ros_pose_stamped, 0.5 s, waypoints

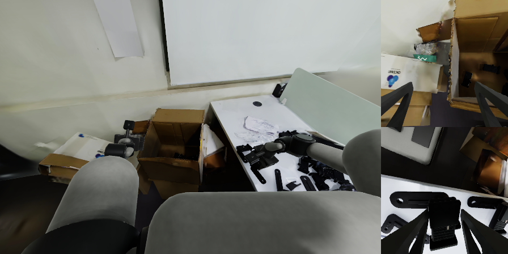R 403 -257 87, -6 17 -98, 93 38 1, 47. L 519 379 149, 75 12 -65, 0 -98 -19, 89. Base. Camera 60 65 702, 71 1 -71, 0 -100 -2
right_pose: {position: {x: 0.4029, y: -0.2573, z: 0.0875}, orientation: {x: -0.556, y: -0.826, z: -0.054, w: 0.072}}
right_gripper: {position: 0.0475}
left_pose: {position: {x: 0.5189, y: 0.3786, z: 0.1494}, orientation: {x: -0.907, y: 0.040, z: -0.411, w: 0.086}}
left_gripper: {position: 0.0892}
base: {forward: 0.0000, left: 0.0000, turn_left: 0.000}

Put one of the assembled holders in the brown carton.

right_pose: {position: {x: 0.4673, y: -0.1475, z: 0.1270}, orientation: {x: -0.722, y: -0.657, z: -0.198, w: 0.088}}
right_gripper: {position: 0.0296}
left_pose: {position: {x: 0.5191, y: 0.3786, z: 0.1492}, orientation: {x: -0.906, y: 0.040, z: -0.411, w: 0.087}}
base: {forward: -0.0002, left: 0.0000, turn_left: 0.000}
